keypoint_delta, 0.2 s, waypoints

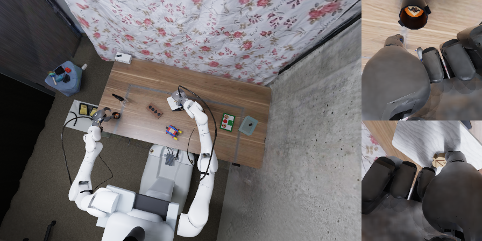R -37 1113 377, -2 100 5, 38 5 -92, 27, tips -26 -152 234, -25 -188 233, 0 -139 141, 17 -145 132, 34 -150 121. L -550 1191 298, 28 94 19, -64 3 77, 36, tips -43 146 235, -42 192 234, -8 139 139, 10 147 132, 30 150 125. Camera 1305, 0 98 20, 100 0 0

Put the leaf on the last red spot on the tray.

R501474500510502478490499527 L500500500497500504503500497t500500500i500500500m500500500
